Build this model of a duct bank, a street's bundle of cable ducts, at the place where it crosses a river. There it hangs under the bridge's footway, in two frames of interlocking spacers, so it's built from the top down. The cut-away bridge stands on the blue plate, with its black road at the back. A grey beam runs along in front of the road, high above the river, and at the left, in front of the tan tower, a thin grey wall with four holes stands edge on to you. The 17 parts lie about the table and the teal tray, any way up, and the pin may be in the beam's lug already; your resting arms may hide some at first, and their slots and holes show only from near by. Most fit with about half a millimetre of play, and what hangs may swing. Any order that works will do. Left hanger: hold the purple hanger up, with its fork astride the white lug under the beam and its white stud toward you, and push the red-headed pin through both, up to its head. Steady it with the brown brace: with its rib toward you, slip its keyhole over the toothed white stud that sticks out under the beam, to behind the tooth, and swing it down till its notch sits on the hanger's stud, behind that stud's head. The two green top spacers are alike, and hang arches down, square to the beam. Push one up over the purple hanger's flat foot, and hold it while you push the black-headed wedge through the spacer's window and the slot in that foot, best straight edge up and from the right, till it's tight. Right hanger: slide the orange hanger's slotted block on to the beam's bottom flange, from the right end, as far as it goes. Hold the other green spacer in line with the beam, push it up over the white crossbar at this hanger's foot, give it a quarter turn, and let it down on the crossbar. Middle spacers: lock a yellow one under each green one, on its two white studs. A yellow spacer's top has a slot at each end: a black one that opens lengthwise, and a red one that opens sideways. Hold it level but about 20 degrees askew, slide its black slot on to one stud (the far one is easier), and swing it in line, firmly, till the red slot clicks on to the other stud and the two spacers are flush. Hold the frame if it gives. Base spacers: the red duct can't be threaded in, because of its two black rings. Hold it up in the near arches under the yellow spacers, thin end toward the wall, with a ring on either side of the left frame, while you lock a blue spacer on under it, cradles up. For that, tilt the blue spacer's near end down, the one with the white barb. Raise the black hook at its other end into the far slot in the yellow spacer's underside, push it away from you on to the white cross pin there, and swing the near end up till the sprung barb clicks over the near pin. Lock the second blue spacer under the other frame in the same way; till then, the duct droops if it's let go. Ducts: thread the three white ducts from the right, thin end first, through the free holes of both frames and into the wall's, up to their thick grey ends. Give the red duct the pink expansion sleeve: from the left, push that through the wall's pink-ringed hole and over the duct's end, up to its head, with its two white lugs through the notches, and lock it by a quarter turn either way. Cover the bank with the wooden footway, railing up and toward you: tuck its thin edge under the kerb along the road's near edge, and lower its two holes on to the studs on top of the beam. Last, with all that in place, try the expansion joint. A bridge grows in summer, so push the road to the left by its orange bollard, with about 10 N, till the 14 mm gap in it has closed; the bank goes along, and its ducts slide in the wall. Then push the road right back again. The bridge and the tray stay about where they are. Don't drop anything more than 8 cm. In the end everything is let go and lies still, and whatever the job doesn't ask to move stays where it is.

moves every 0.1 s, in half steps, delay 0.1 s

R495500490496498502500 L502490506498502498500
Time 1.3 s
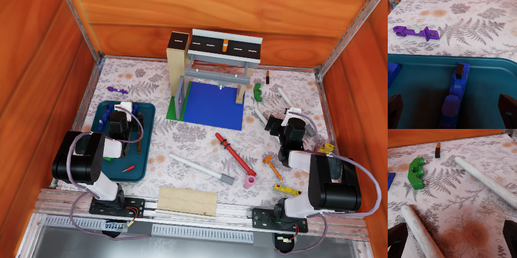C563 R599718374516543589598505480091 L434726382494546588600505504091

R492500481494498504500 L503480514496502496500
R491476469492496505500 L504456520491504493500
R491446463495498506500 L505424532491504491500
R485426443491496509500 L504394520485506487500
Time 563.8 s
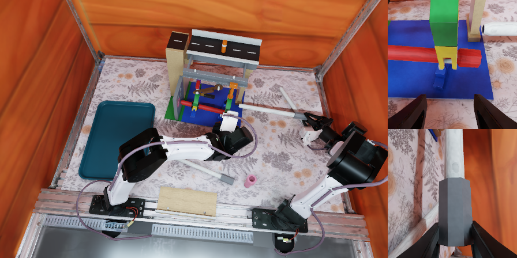C563 R621714374451521584506404527028 L538712363514551585598501482044

L490448499498488452493
L478424498498480432493
L474404502499476416500
L471410510499470408500
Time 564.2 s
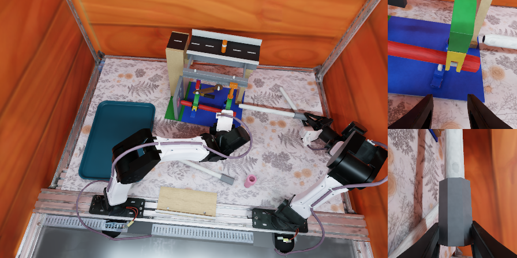C563 R621714374450521584506404527028 L536707362519549585598483488033

L472424520498468404500
L481460534496468406500
L483488543497466408500
L486496553496466406500
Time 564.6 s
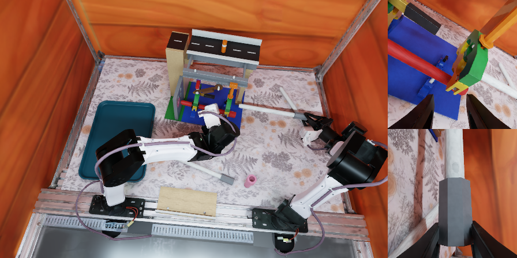C563 R621714374450521584506404527028 L531699364522540589584446504032

L487496559498468402500
L483500560500468402500
L479508558500470406500
L480506548501474416500
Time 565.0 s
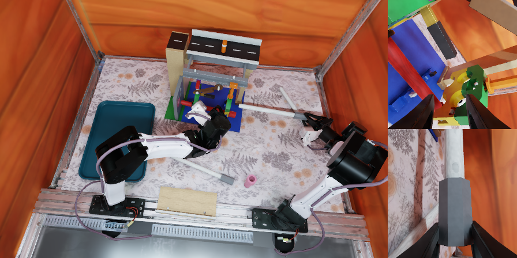C563 R621714374450521584506404527028 L527698373521531593551416517032

L479500542502478426500
L482496530503484442500
L486500521503488458500
L491506513500494474500
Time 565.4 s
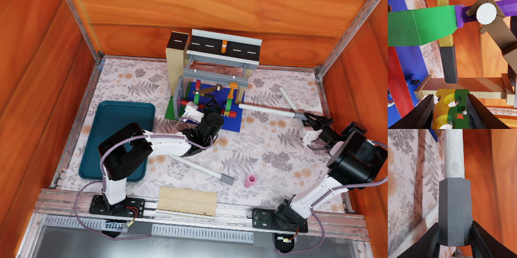C563 R621714374450521584506404527028 L523697379518523596519404520032

L495510508499496486500
L495516506499498492500
L494516504
L494516504
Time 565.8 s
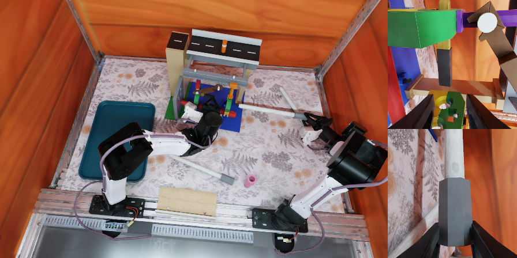C563 R621714374450521584506404527028 L523696379518521596511402519032

L494518504
L496516504
L498512504
L500504502
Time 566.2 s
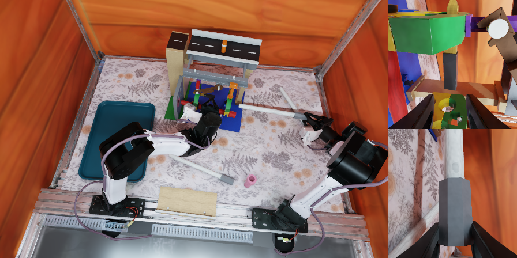C563 R621713374451521584505404527028 L522698380518521596510402520032

hold
hold
hold
hold
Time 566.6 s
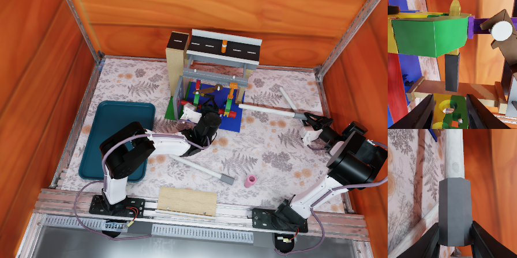C563 R621713374451521584505404527028 L522698380518521596509402519032

L505492508
L507484515502502500500
L508490525
L511492533
L514490529
L516486525504506502500
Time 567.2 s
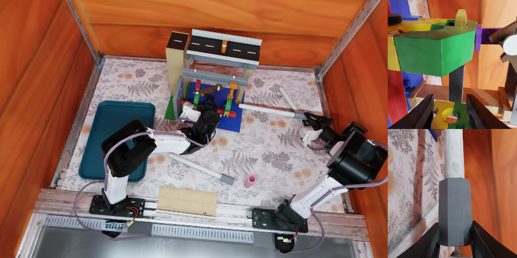C563 R621713374451521585505404527028 L521699383516522596509403520032

L518482521504506502500
L518482523504506502500
L518482523504506502500
L516484523504506502500
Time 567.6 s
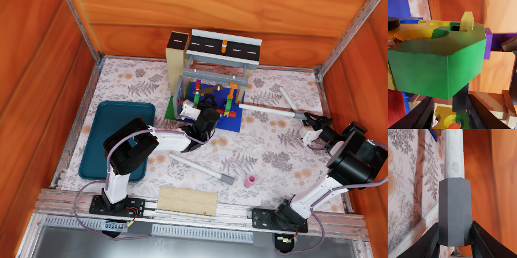C563 R621713374451521585505404527028 L521701386517523596510403521032

L516486521504506502500
L515486517504506502500
L515486513504504502500
L513486509
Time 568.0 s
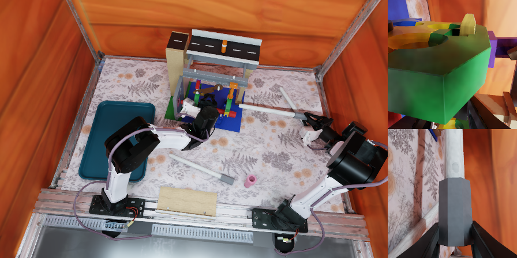C563 R621713374451521585505404527028 L521701388518522596510403521032

L513486507
L513486507
L513486507
L510486505
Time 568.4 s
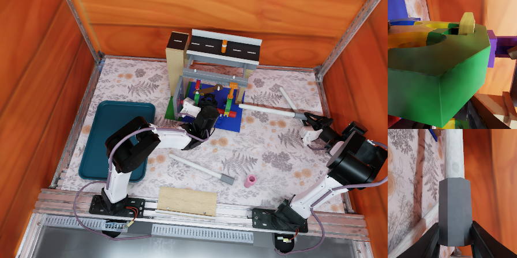C563 R621713374451521585505404527028 L522701389518522596510403520032

L506490504
L504496502
hold
hold
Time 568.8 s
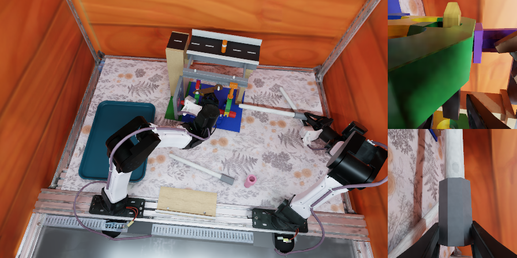C563 R621713374451521585505404527028 L523699389519520596511402519032

hold
hold
hold
hold
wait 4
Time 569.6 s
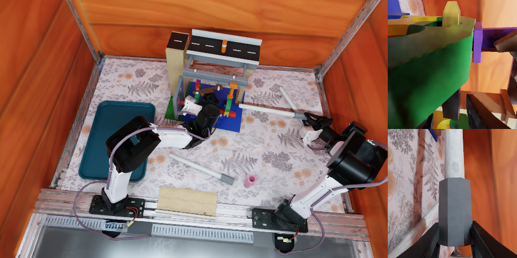C563 R621713374451521585505404527028 L523700389519521596511402519032

hold
L500500500500500500467
L500498500500500500467
L500498500500500500485
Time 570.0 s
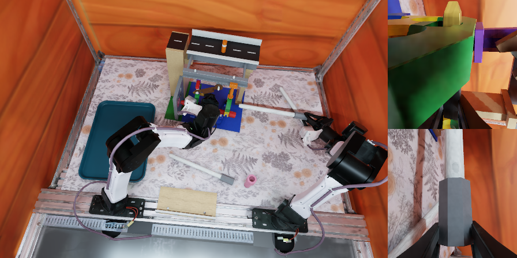C563 R621713374451521585505404527028 L523700389519521596511402519015

L500500500500500500486
L500498500500500500486
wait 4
L494498500500498498490
L488496503502496498490
L482494505502492498490
L482494505502492498490
L477492508502490498490
L473490510502490498490
L469488511504486498490
L465488513504486498490
L461488513504486498490
L457488514504486498490
L455488514504486498490
L453488514504486498490
L453488514504486498490
L453488514504486498490
L453488512504486498490
L453488512504486498490
L455488512504486498490
L459490513502486500490
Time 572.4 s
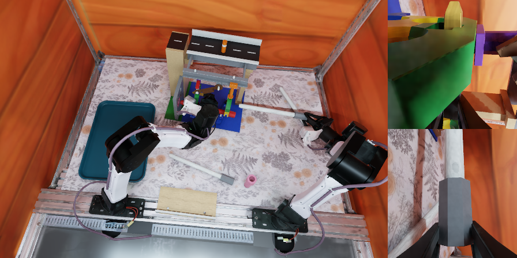C563 R621713374451521585505404527028 L523700389520521596511402519015

L459490513502484500490
L459490513502484500490
L463484509504486498490
L466478507506486498490
L461476509506486498490
L457476512506484498490
L457476512506484498490
L457476512506484498490
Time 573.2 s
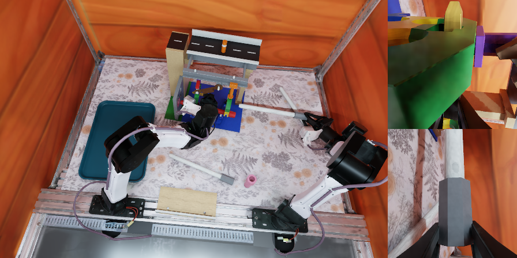C563 R621713374451521585505404527028 L522699389520521596511402519015

L459478511506484498490
L459478511506484498490
L459478511506484498490
L459478511506484498490
L459478511506484498490
L459478511506482498490
L478466506507490491490
L498454500509496487490
L502454498509498485490
L506454496509500485490
L506454496509500485514
L506454498509500485508
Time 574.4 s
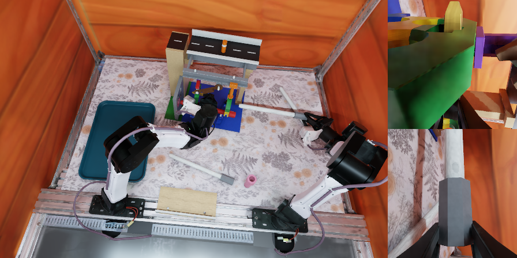C563 R621713374451521585505404527028 L522699389521521596510402519015

L506454498509500485507
L509456493507500487500
L515458487507502487500
L517458487507502487500
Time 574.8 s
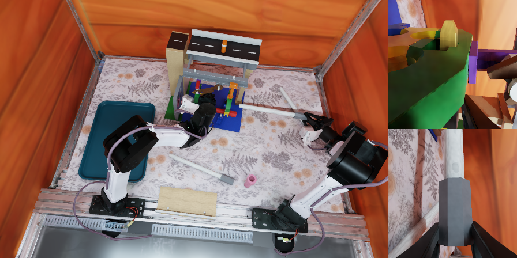C563 R621713374451521585505404527028 L521699390519520596509402518023

L515464489507502487500
L511468491505502490500
L509472493505502492500
L508474495505500494500
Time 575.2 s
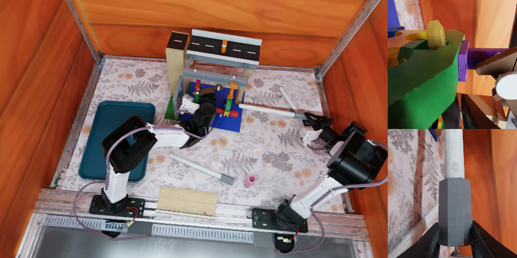C563 R621713374451521585505404527028 L521697390520519596507402518023

L504476500505500494500
L493492491502498500500
L482506481498494506500
L479502460499496508505
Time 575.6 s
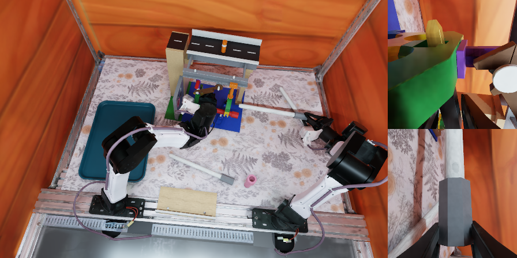C563 R621713374451521585505404527028 L521697389520519596507402518023

L477498442499496510505
L480498431504500520514
L484504431508502529512
L484548429507508558511
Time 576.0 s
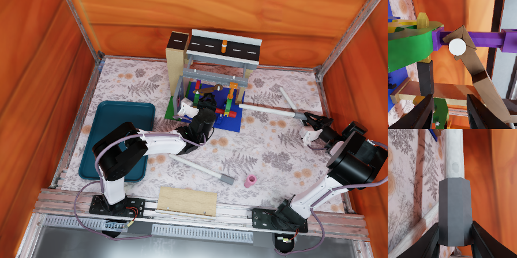C563 R621713374451521585505404527028 L520689380520514597505401513036

L484580429507510582505
L489606441504514596500
L496616456504516600500
L511612485504520598500
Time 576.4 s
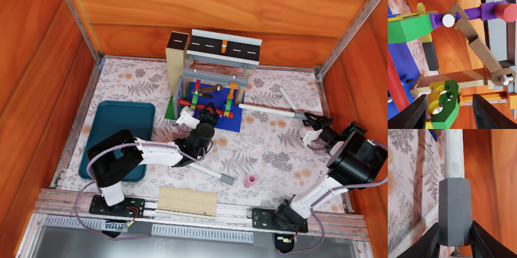C563 R621713374451521585505404527028 L520691369522512597530405505044

L524614502504524598500
L533638509502528604500
L539652509503532610500
L541654507503538610500
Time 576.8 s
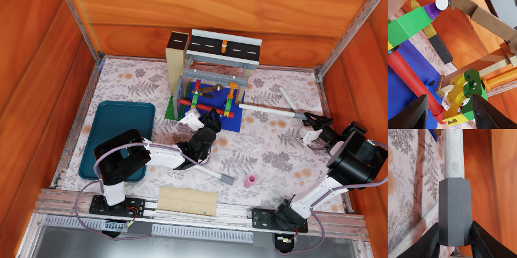C563 R621713374451521585505404527028 L522697368523514596558419498044

L539652507505540610500
L533648505505542608500
L526648504507542606500
L516640501504538596500
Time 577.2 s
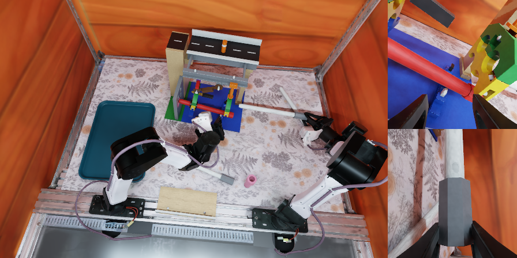C563 R621713374451521585505404527028 L527711369529520594586451484044

L510634499503534586500
L504614498500528568500
L500602496496524554500
L496588496493518541500
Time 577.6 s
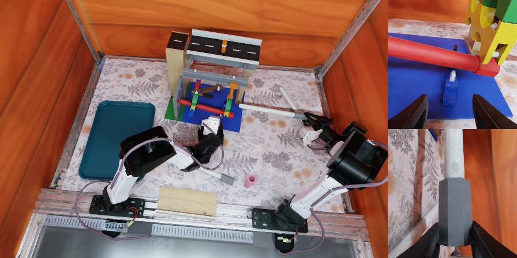C563 R621713374451521585505404527028 L530721369533526591594486470044

L494584498493514533500
L492586499490510529500
L490586499488510525500
L490586497488508525500
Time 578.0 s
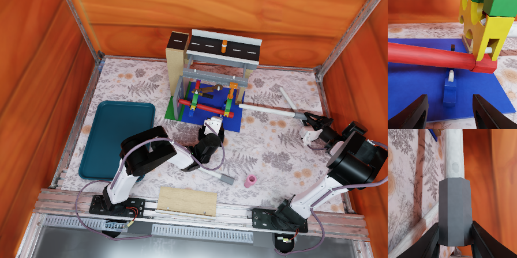C563 R621713374451521585505404527028 L530721369534525590594492467044

L490586499488508523500
L490578497488506521500
L492556495491506515500
L496532494493504511500
